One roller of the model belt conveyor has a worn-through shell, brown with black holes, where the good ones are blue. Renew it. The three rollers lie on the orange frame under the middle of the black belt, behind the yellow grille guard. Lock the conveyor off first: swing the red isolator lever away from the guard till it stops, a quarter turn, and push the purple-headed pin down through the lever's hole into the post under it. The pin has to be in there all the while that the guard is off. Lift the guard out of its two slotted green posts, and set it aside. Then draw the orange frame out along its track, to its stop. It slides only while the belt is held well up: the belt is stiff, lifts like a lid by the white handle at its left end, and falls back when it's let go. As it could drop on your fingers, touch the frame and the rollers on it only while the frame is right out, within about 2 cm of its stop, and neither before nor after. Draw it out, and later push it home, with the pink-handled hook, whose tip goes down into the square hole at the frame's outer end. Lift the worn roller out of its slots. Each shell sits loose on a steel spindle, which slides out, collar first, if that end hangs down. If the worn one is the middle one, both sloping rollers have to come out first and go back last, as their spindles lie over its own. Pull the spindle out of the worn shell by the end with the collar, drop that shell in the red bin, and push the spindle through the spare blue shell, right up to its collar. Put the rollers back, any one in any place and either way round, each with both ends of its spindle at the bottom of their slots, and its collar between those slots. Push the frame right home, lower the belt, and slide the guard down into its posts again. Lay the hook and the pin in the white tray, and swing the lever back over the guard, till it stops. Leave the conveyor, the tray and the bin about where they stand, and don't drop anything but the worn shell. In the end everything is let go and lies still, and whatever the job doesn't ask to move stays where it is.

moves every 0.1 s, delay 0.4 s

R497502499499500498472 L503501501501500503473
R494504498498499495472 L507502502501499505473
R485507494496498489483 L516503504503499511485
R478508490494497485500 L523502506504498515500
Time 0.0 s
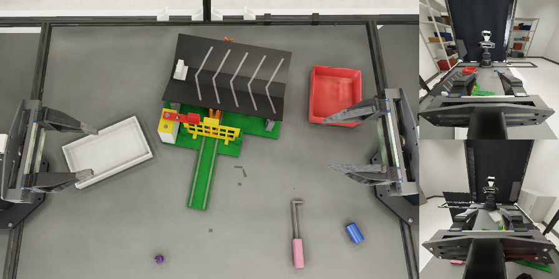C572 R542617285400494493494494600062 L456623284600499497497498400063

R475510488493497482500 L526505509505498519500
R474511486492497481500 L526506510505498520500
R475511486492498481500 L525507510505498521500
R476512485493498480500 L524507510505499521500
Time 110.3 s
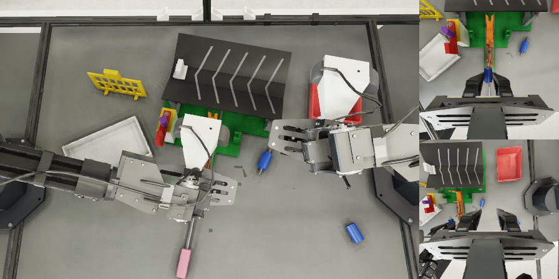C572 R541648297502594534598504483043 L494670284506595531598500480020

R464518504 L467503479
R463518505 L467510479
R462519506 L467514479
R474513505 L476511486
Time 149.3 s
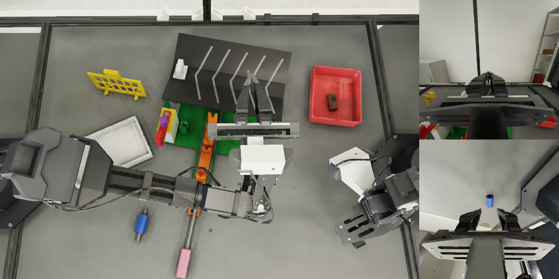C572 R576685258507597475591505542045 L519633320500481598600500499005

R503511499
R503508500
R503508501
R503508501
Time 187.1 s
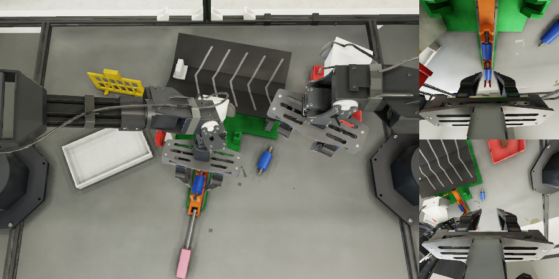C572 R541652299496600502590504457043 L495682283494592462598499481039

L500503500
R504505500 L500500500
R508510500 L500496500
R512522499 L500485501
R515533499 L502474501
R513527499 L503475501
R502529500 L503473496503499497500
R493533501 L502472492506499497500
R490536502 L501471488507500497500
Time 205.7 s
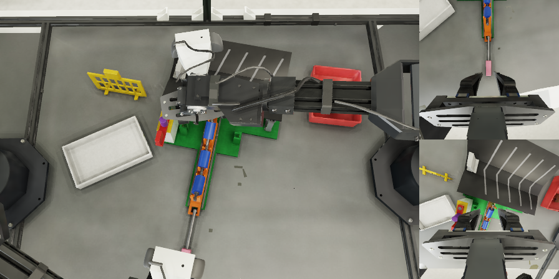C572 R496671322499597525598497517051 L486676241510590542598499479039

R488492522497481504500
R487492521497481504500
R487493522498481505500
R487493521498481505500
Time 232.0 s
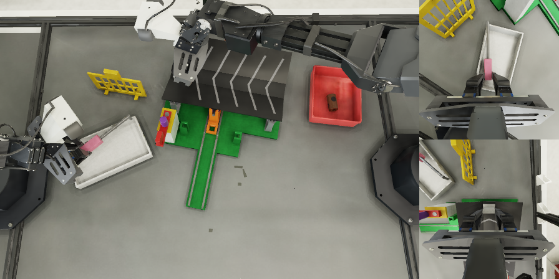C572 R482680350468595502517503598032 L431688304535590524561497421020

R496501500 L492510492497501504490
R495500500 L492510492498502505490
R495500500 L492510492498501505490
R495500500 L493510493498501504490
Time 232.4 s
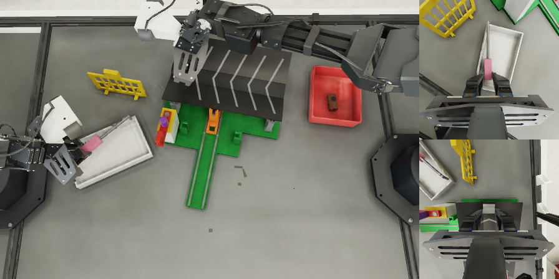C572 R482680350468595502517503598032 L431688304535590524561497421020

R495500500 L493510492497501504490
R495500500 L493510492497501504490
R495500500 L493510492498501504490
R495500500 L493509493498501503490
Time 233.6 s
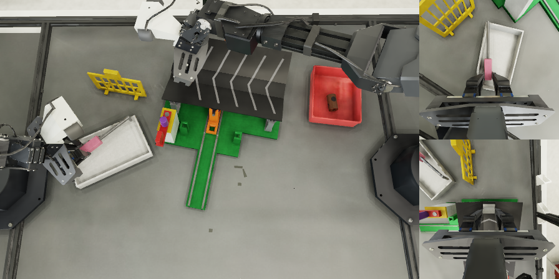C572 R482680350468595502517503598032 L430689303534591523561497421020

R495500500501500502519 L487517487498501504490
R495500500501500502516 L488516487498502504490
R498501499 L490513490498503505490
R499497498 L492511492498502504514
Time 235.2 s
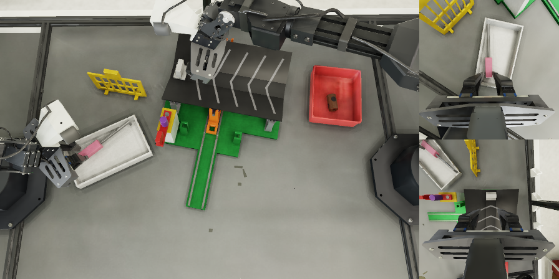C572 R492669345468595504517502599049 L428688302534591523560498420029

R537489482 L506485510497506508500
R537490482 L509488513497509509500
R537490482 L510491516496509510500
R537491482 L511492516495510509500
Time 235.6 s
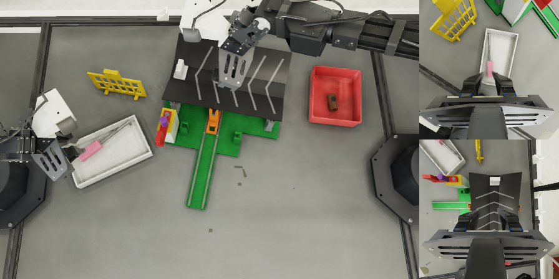C572 R505664339467594504517502598049 L429679305532592524558501419029

R537492482 L512492516495511509500
R537493482 L513491515494511508500
R538493482 L514492514493513506500
R538494482 L514492514493513505500
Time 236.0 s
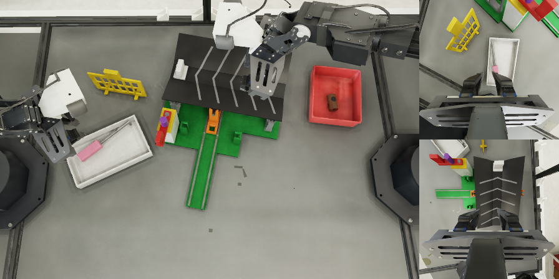C572 R518660333467594504517502598049 L432673312526594521548506413029

R538495482 L514492514493512504500
R537495482 L515492514493513502500
R537496481 L516492514493514501500
R537496481 L516492514493513500500
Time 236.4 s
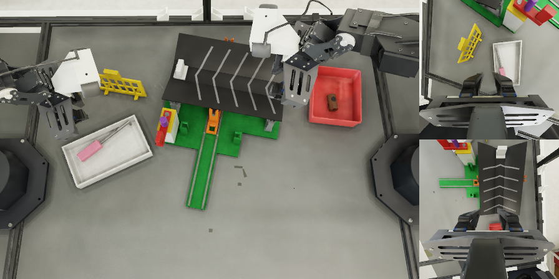C572 R531656327466594505517501598049 L435668321519597515534508406029

R524500488 L518490516493516499500
R511504494 L519489517493517497500
R503507498497500498500 L516493510494513497500
R501507499498500498500 L515495507494511496500
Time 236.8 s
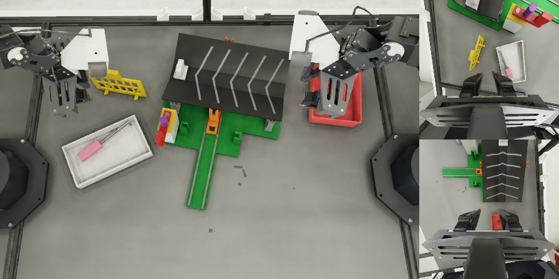C572 R545652321465594505517501598049 L438663329518598508517505402029

R501507499498501498500 L516495506495511496500
R500507499498501498500 L515496506496510496500
R500507499 L515497504496509496500
R500507499 L513500499496506497500
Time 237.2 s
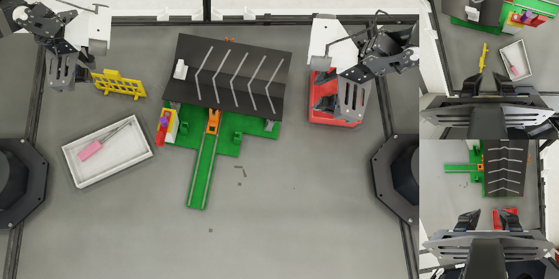C572 R549651319465593505517501599049 L441658337520598501500501400029

R500507499 L512504498496505497500
R500507499 L513507497496505497500
R500506499 L512510497496505497500
R500504499 L513510498496505497500
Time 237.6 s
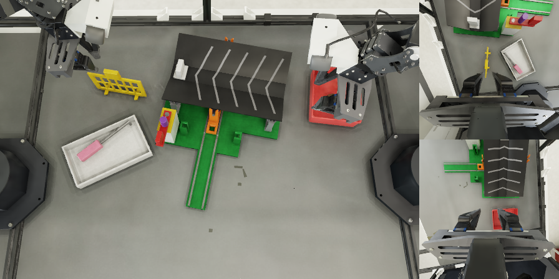C572 R549651319465593505517501599049 L443656341523597498489501401029

R500502499 L513510498496505497500
L512508496497504497500
L511506494497503497500
L511504493497502497500
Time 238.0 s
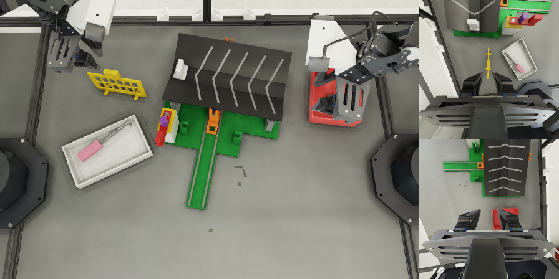C572 R549652319466594504517502599049 L444657343524597496484500401029

L510505492496501498500
L510505492496501498500
L510504492496501498500
L509504492497501498500
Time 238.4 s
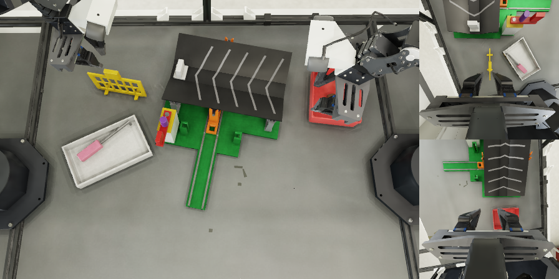C572 R549652319466594504517502598049 L444658344525597495481500402029

L509504492497502499500
L509504492497502499500
L509505491497502499500
L510504491497501498500
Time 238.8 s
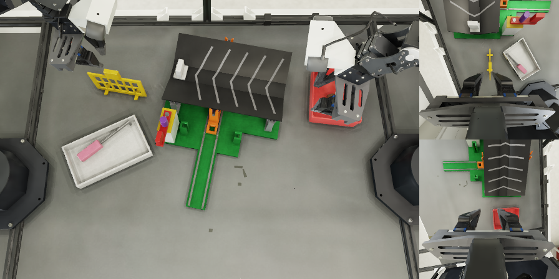C572 R549652319466594503518503598049 L444658345526597495481500402029

L510504491497501498500
L510504491497501498500
L510504491496501499500
L510507491496501499500
L510509491497501498500
L511517491497501498500
L510523489496500499500
L510522488495501499500
L509520488496501499500
L509519488496501499500
L508519487496501499500
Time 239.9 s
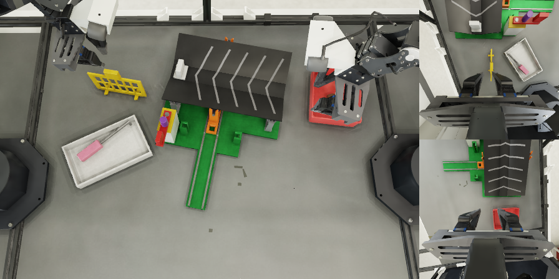C572 R549652319466594503518503598049 L445660345526596496482501402029

L509517487495501499500
L508516487496502500500
L508516487496502500500
L508516487496502499500
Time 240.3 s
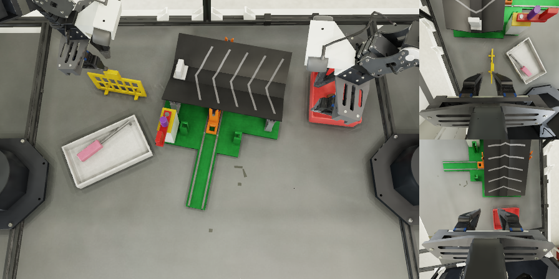C572 R549652319466594503518503598049 L445664346526596497483501401029

L508515486496502499500
L508514486495502500500
L507514486495501500500
L507514486495501500500
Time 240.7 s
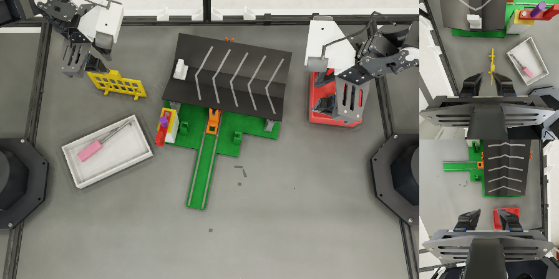C572 R549652319466594503518503598049 L445667346527596497483501401029

L506514485495501501500
L506514485494502501500
L506514485494502501500
L506514485494502501500
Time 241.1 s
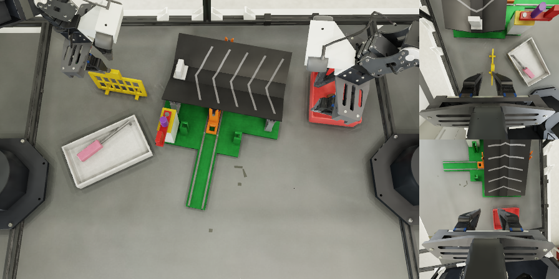C572 R549652319466594503518503598049 L446667346528596498483503401029

L506513485495502501500
L506514485495502501500
L506513486495502501500
L506513486495501501500
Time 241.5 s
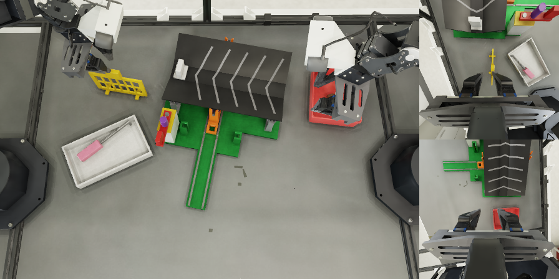C572 R549652319466594503518503598049 L446667346528596497483502401029

L506513486495502501500
L507513486495502500500
L500500500500500500500
hold
L501503498
L505504494
L508504492497501499500
L507504492497501499500
L507504492497501499500
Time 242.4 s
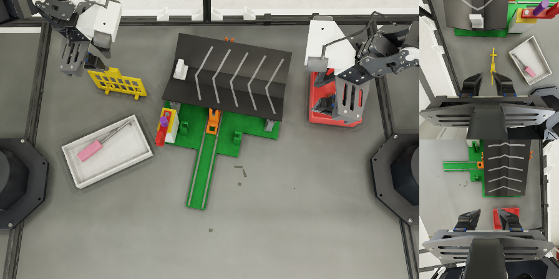C572 R549652319466594503518503598049 L444666348527596499483504401029

L507503492
L507503493
L507504493
L507501493
L507499493
L507494493
L508489493
L510490489497501498516
L513494486496502498516
L514497484495502498509
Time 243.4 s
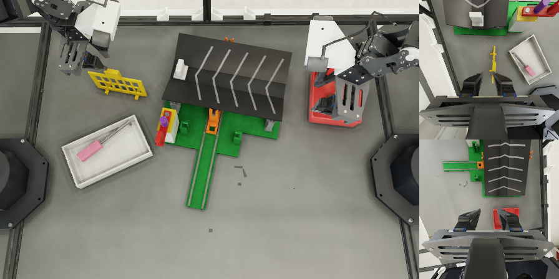C572 R549652319466594503518503598049 L444666347526597498484503401029

L512498487496502498500
L511500488497502498500
L512500488497502498500
L513501485496502498500
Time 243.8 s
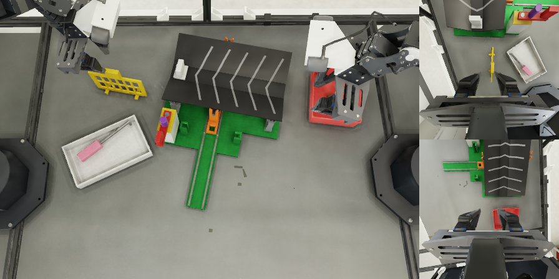C572 R549652319466594503518503598049 L444664346526596496483500401044

L513501484495502498500
L511501487496501498500
L509502490497501499500
L508502492
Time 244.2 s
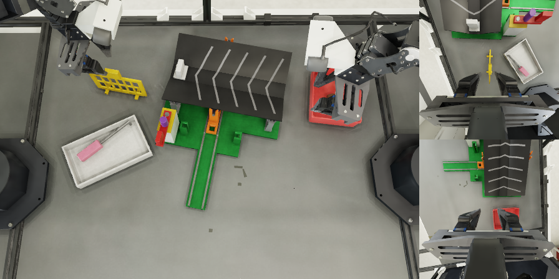C572 R549652319466594503518503598049 L446663344527596494482499402045

L508502492
L508502492
L508502492
L506502494
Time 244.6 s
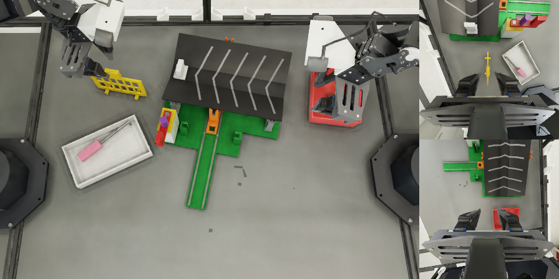C572 R549652319466594503518503598049 L447663343527596492482497402045

L505502495
L505502495
L505502495
L505502495
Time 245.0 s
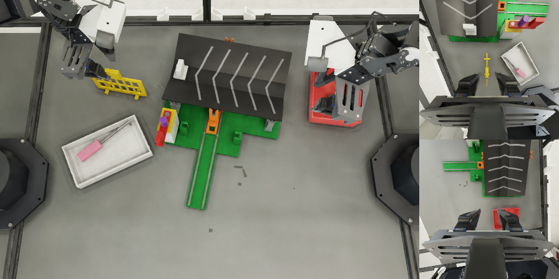C572 R549652319466594503518503598049 L448663342527596492482497402045

L505502495
L503501496
L502501498
hold
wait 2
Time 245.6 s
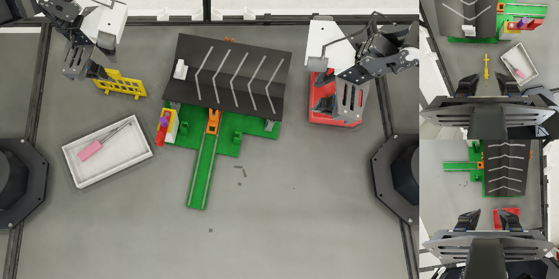C572 R549652319466594503518503598049 L448663341528596491481496402045

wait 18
L499501501
L498502502
L497506505502501500500
L495509507
L495508505
L494510502500500501500
L495511501
L495512501
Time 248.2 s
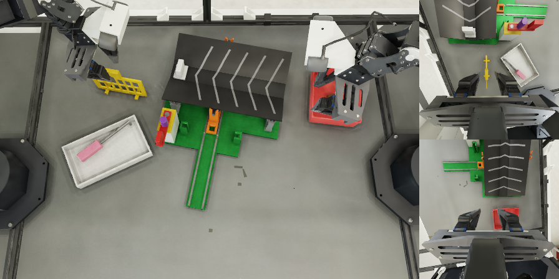C572 R549652319466594503518503598049 L449664341528596491480497402045

L495512500
L495512499
L496512498
L496509499
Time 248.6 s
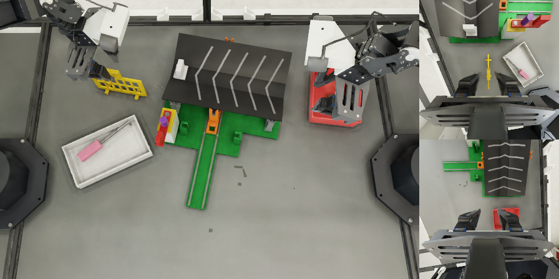C572 R549652319466594503518503598049 L449666343528596492480498402045

L496507498
L496504499
L496504498
L496504498
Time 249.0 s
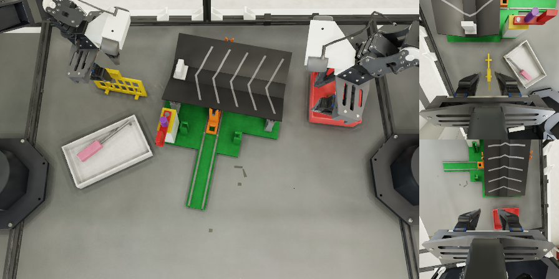C572 R549652319466594503518503598049 L448669343528596492480498402045

L496504498
L496504499
L496504499
L497502499
L498502500
L498502499
L498502499
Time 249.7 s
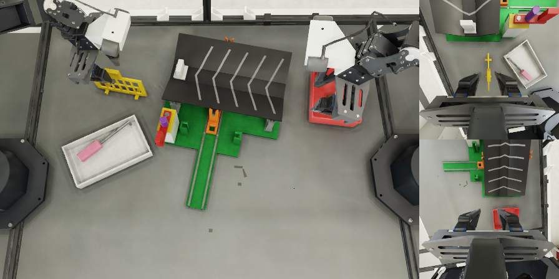C572 R549652319466594503518503598049 L448670343528596492480498402045

L498502499
L498502499
L498502499
L498502499
L498502499
L498501499
L498501500
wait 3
L499502499
L499503499
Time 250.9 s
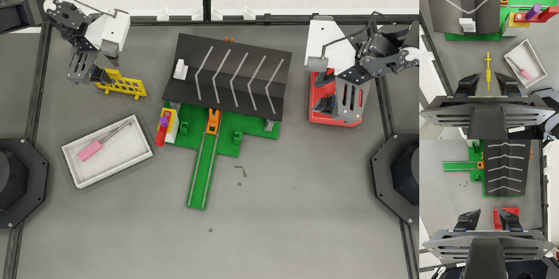C572 R549652319466594503518503598049 L448671343528596492480497402045

L499503499500501500460
L499501500501501500460
L500500500501500500469
L500500500500500500489
L500500500500500500491
L500500500500500500491
L500500500500500500491
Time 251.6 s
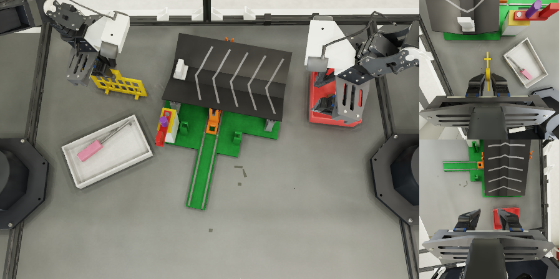C572 R549652319466594503518503598049 L447671343527596492479497402010

L500495500
L500490500
L503476501
L507462502501500501491
L521448502501501501491
L532441500501502502491
L542442495501503502491
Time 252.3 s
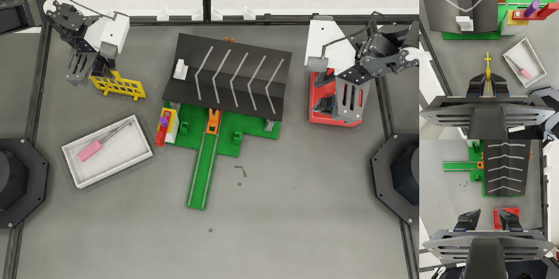C572 R549652319466594503518503598049 L447671342527596490479496402009

L546447493501503503491
L544458490501503504491
L541467489501503503491
L538473489501502503491
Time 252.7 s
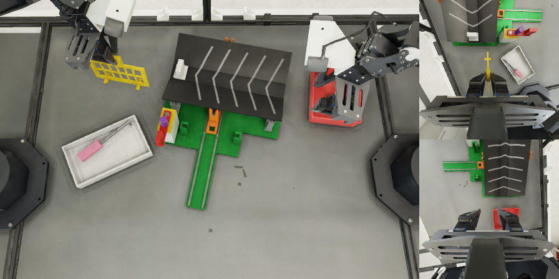C572 R549652319466594503518503598049 L454655343524597490480495402009

L527480492
L527483489502501501491
L532484486503500501491
L538484481503501502491
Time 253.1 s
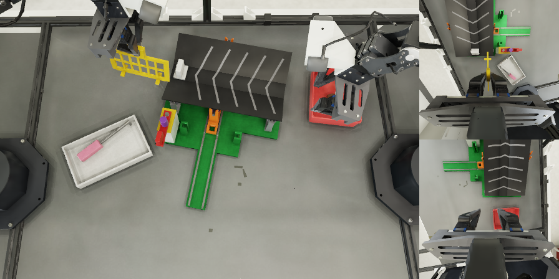C572 R549652319466594503518503598049 L468642339518598488478493403009

L529487485
L527491483502501501491
L529493482503500501491
L534494477503500501491
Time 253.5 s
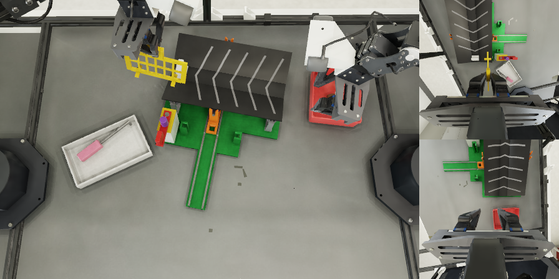C572 R549652319466594503518503598049 L478638336515598489478493403010

L526494479
L524500479503500500491
L524505479503499500491
L528509475504499500491
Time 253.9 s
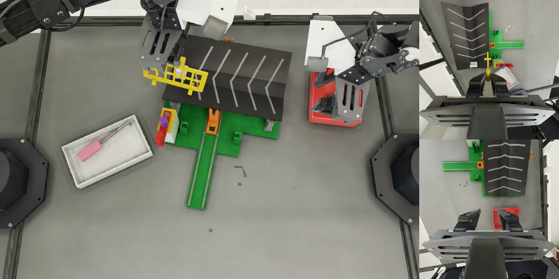C572 R549652319466594503518503598049 L488638330511599491478493403010

L521504480503500499491
L518506482503500498491
L515509485503499498491
L514511487503499498491
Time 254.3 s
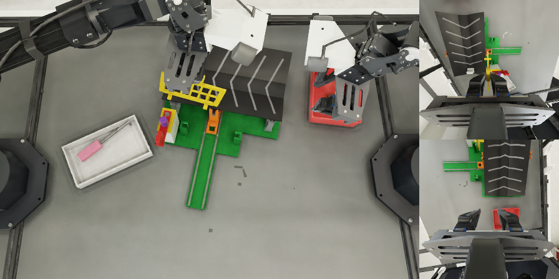C572 R549652319466594503518503598049 L496642323508599492479494402010

L512511485
L508507489
L504506494
L502505497
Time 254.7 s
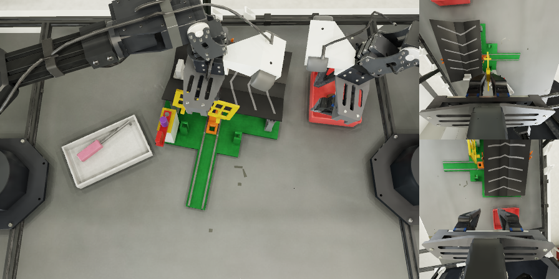C572 R549652319466594503518503598049 L502647317508600495480497402010

L502505498
L502504498
L501503498
L501503497
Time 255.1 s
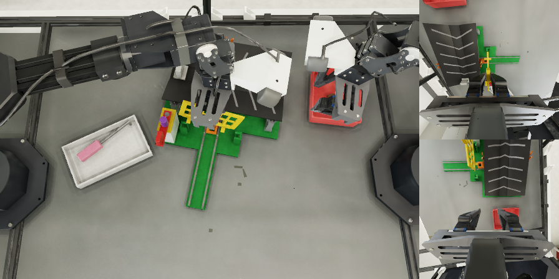C572 R549652319466594503518503598049 L504651314508600495479497402010

L501502497
L502499498
L502496498
L502495497
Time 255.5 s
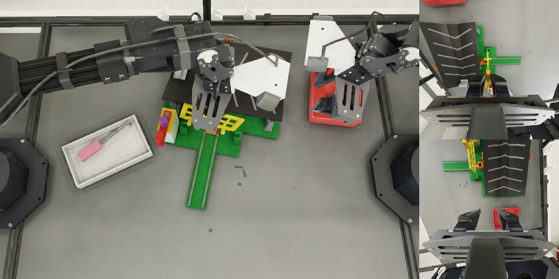C572 R549652319466594503518503598049 L504655314508600495480497402010

L501495497
L501495497
L501495497
L501494497
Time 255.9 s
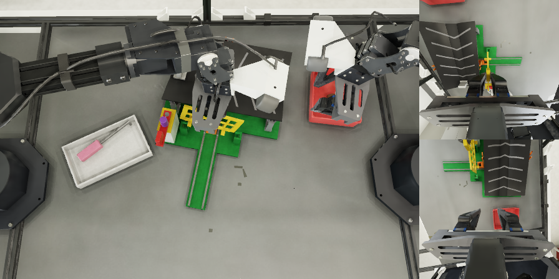C572 R549652319466594503518503598049 L504656314508600496480497402010

L502494497
L502494497
L502494497
L502494497
L502494497
L501494499
L500494500
L501495500
L500495500
L500495499
L500495499500500499491
L500498499
L501500498498500499491
L500504498
L500506500
L499508501
L499509502
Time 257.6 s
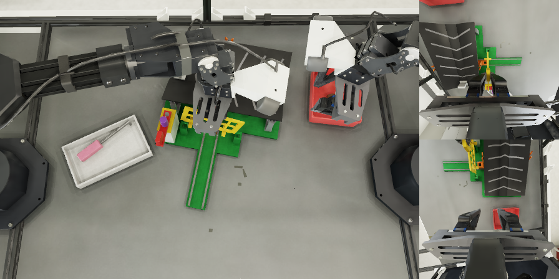C572 R549652319466594503518503598049 L505657313508600496480497402010

L500509501
L500510501
L499509501499500497491
L498508501499500493491
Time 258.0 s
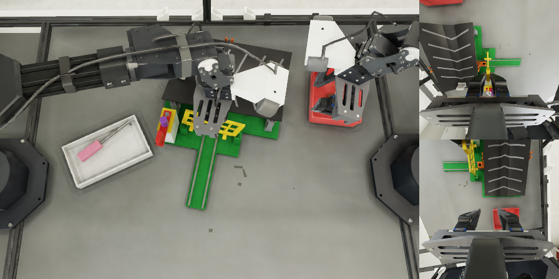C572 R549652319466594503518503598049 L505659313509599495480496402010

L496504502498500491491
L494499502498500489491
L493499502498500488491
L493500502498500488491
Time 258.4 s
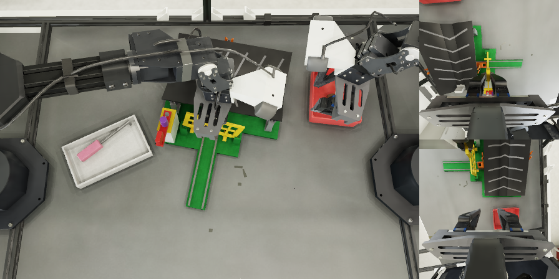C572 R549652319466594503518503598049 L505663313510599494480496402010

L495502502498500492491
L498503501499500496491
L499504501
hold
